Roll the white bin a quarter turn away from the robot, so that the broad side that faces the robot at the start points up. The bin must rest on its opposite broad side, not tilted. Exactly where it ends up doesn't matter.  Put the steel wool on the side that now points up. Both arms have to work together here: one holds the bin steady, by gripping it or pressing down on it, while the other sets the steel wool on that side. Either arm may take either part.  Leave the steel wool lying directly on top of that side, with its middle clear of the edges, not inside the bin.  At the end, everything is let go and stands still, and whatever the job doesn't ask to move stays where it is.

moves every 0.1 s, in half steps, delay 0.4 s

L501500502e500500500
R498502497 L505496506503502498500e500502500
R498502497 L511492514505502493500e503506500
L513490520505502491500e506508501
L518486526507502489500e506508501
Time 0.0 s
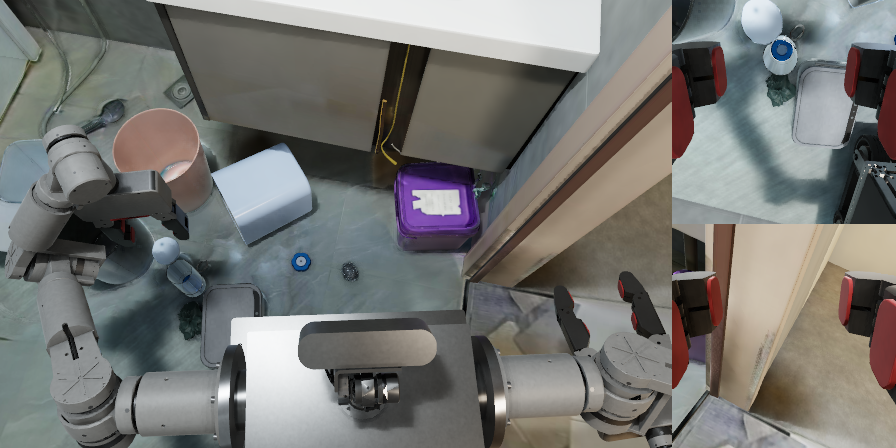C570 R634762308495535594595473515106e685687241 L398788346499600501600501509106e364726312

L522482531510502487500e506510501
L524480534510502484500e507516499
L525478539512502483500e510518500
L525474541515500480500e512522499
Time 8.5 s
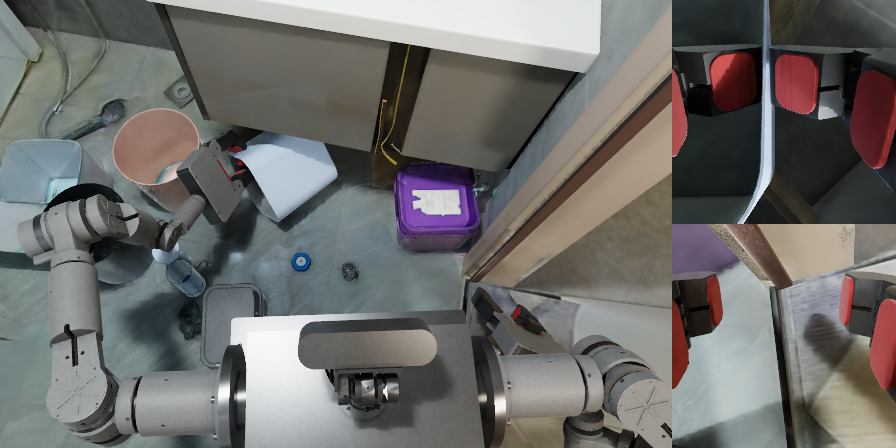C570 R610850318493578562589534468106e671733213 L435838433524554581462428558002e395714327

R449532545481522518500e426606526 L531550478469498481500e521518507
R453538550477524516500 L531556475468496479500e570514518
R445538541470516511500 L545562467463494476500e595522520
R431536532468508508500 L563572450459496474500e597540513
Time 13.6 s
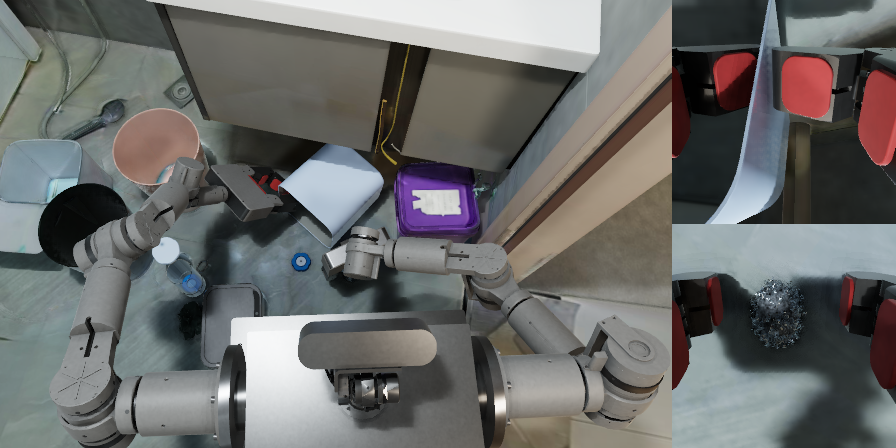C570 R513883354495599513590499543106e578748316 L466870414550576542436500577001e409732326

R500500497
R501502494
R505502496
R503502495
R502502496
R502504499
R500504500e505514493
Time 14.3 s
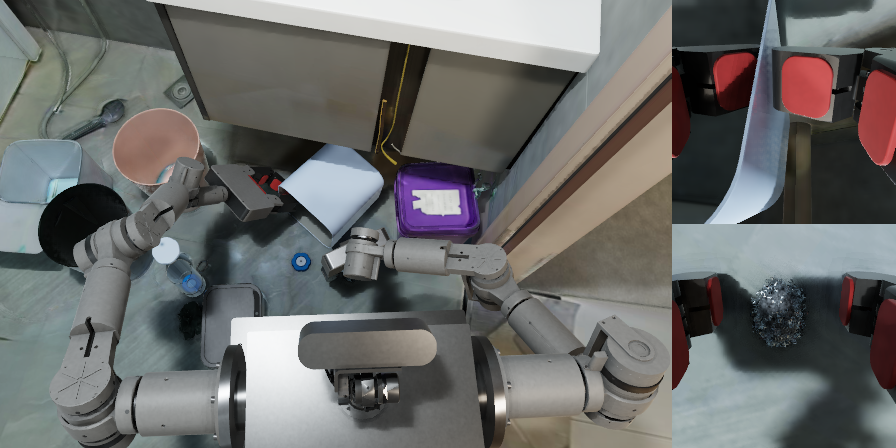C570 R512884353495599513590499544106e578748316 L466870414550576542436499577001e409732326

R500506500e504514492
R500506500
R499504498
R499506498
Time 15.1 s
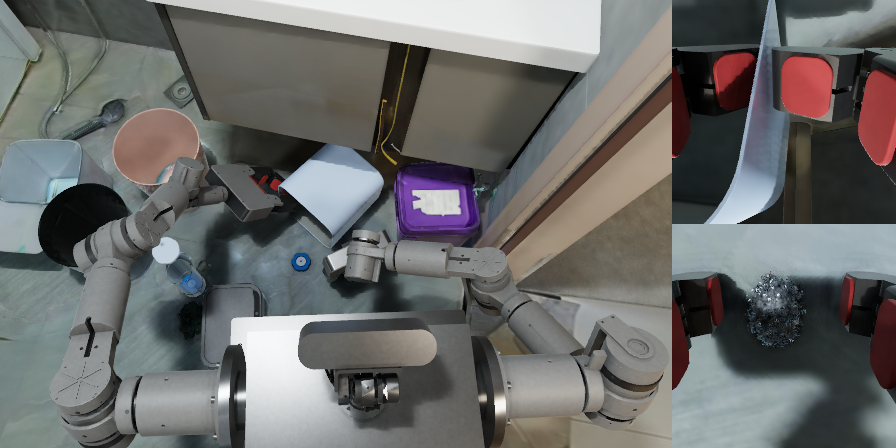C570 R513885353495599513590498543106e579751315 L466870414550576542436499577001e409732326

R502500499
R500496500
R500496500
R501496502
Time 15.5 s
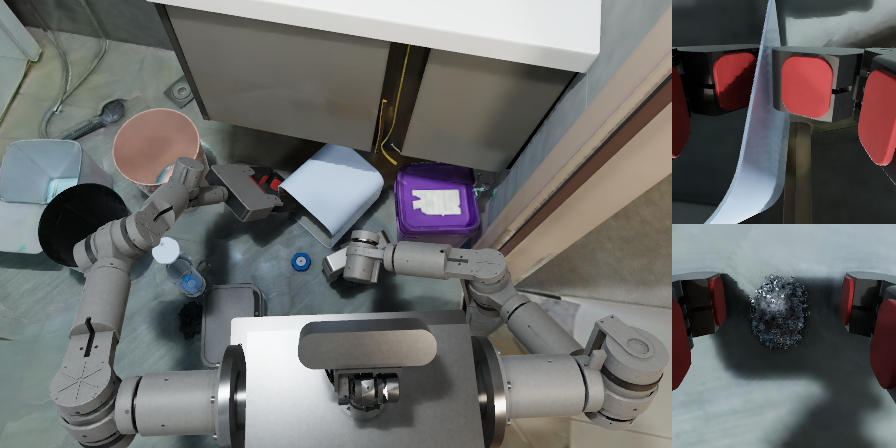C570 R513886353495599513590499544106e578751314 L466870414550576542436499577001e409732326

hold
hold
hold
hold
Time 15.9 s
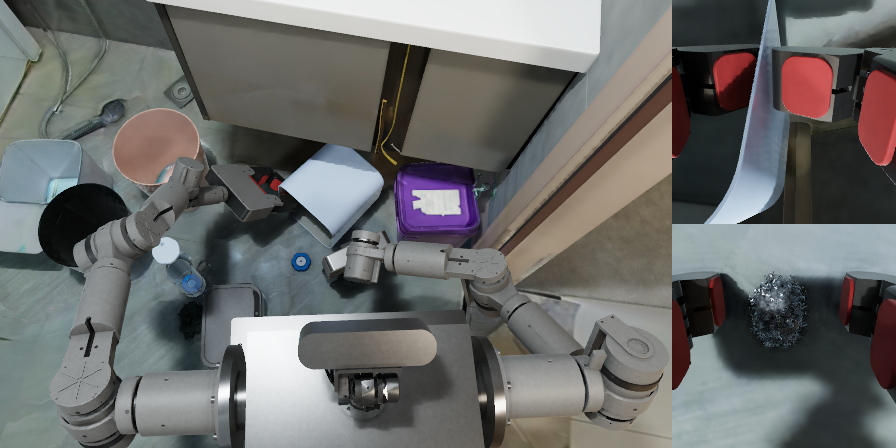C570 R513886352495599513590499543106e578751314 L466870414550576542436499577001e409732326

R502500499500500500460
R500500500500500500460
R500502500500500500460
R500504500500500500460
R500504500500500500481
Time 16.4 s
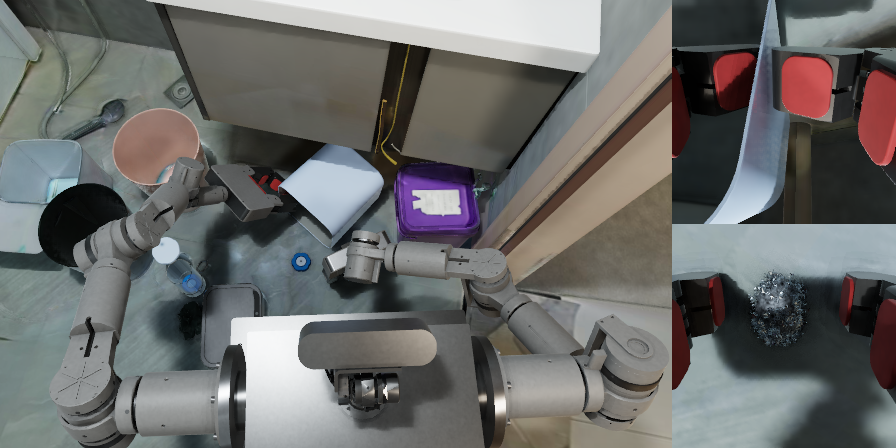C570 R513886352495599513590499543081e579751314 L466870414550576542436499577001e409732326

R500502500500500500489
R500502500
R500504500
hold
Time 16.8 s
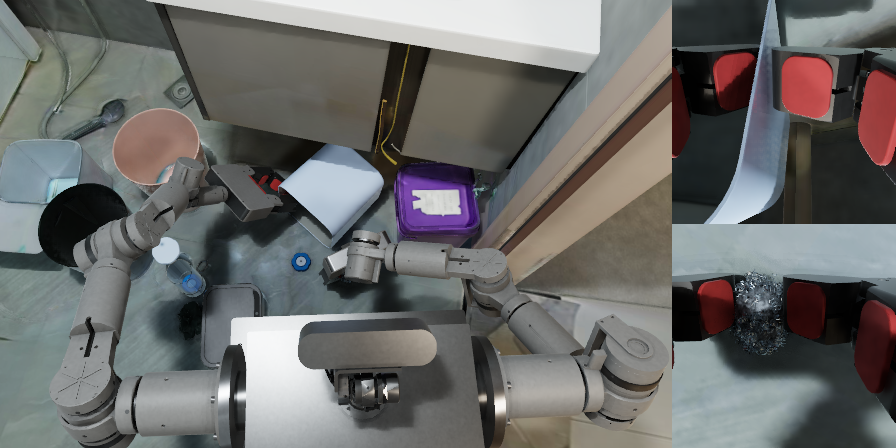C570 R513886352495599512590499543009e579751314 L466870414550576542436499577001e409732326

R500502500
hold
hold
hold
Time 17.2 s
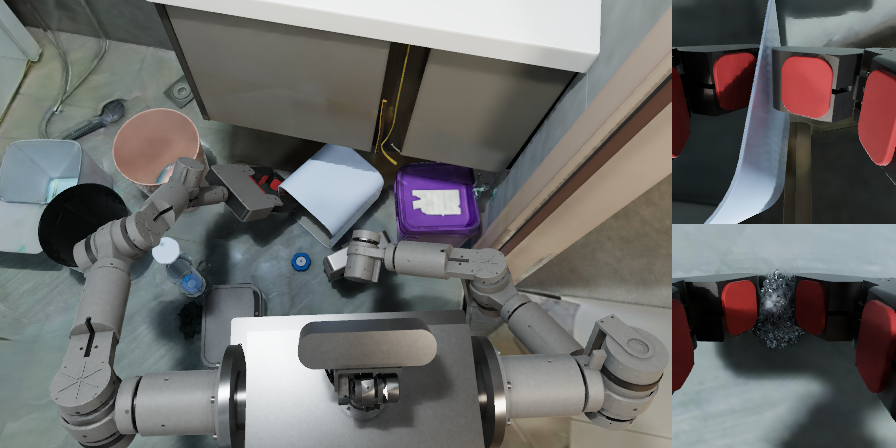C570 R513886352495599513590499543009e579751314 L466870414550576542436499577001e409732326

hold
R506480501503504498497
R512458503505506493497
R521428511509510493497
R524406517514514492497
R517398522516516495497
R514398524519518498497e510490510
R508400527521518501497e507502502
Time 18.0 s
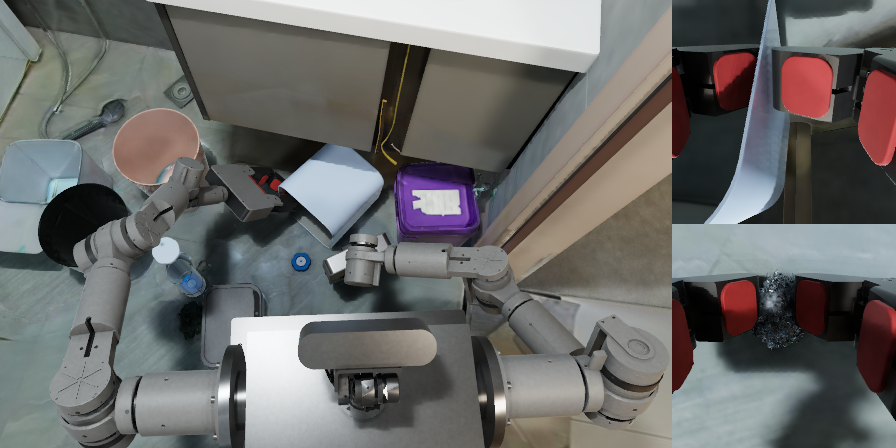C570 R515881351499599515591495541007e580749316 L466870414550576542436499577001e409732326

R502396542525520503497
R494404541523518507497
R487408548526516510497
R480416562527514512497e498514491
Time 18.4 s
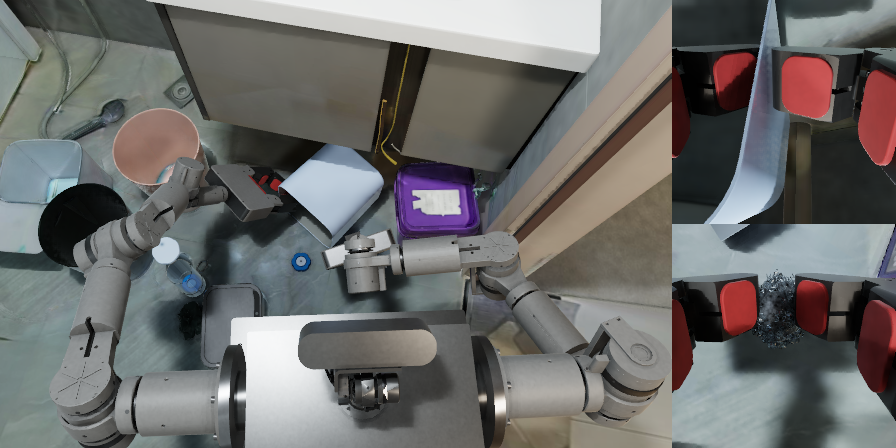C570 R518859357504596528595488528006e582744321 L466870414550576542436499577001e409732326

R473424570526512513497e496522485
R465442579524506514497
R461458587521502514497
R455476592516498510497
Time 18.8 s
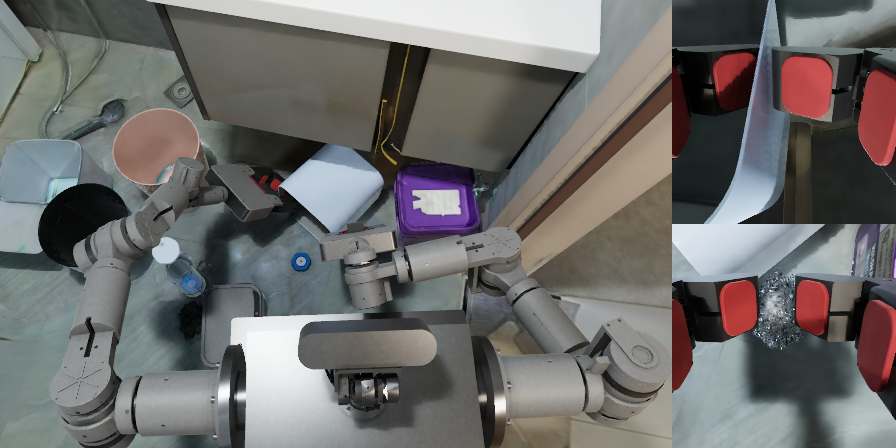C570 R517840366503590544599490513006e582742322 L466870414550576542436499577001e409732326

R458492595512494509497e497510492
R460506585509490505497e498516491
R465518579507490502497
R481530543503492500497
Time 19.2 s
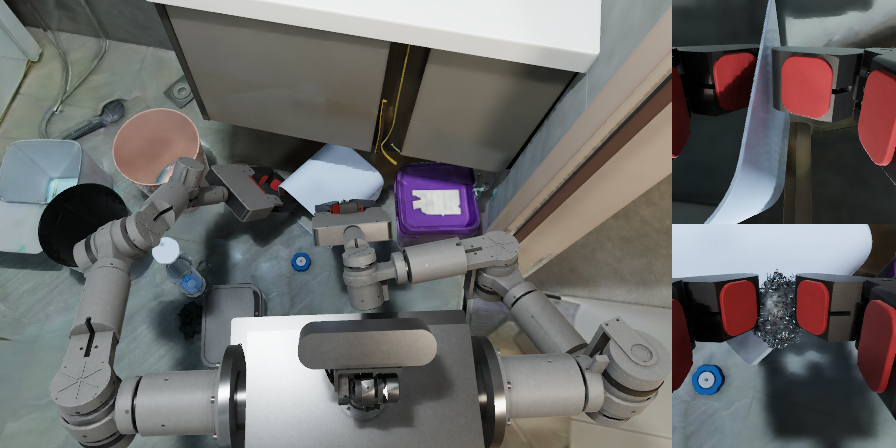C570 R508829382496582558600498509005e582743321 L466870414550576542436499577001e409732326

R490532516
R498526507
R497518500e504520489
R500510500e507518492
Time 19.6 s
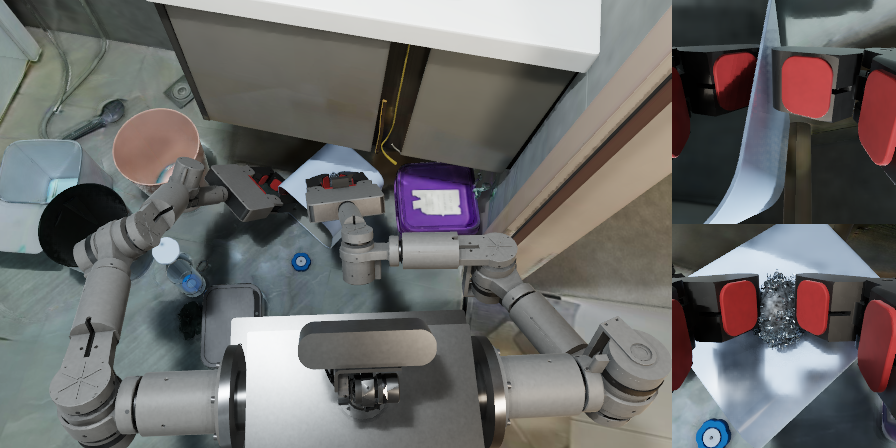C570 R502830401491577563599501514005e581744320 L466870414550576542436499577001e409732326

hold
hold
hold
hold
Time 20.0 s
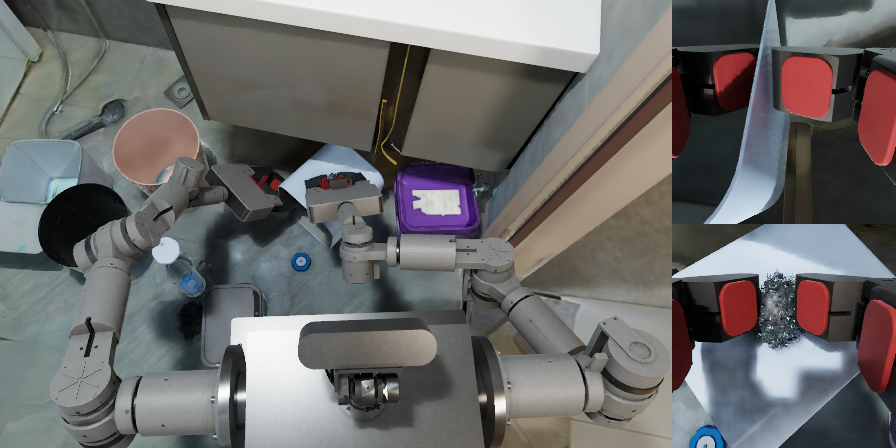C570 R501835402490577563599500515005e580746318 L466870414550576542436499577001e409732326

R500500500501498502540
R500500500501498502540
R500500500500500500540
R500500500500500500540
R500500500500500500540
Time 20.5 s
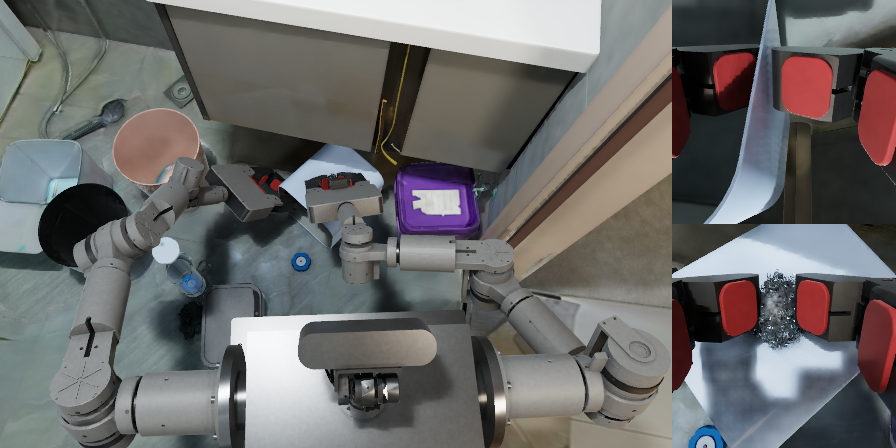C570 R501835402489577563599501516013e580747318 L466870414550576542436499577001e409732326

R500500500500500500525
R500500500500500500509
hold
hold
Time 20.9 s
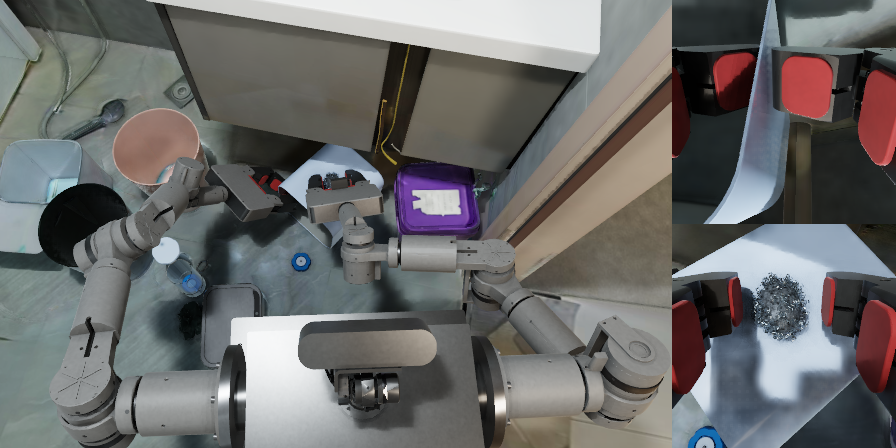C570 R501835402489577563599501516090e581747318 L466870414550576542436499577001e409732326

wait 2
R501486494
R502472486
R506456472 L500502500499498498540
R509448457 L501502502499498498540
R511454446 L500504500500500500540
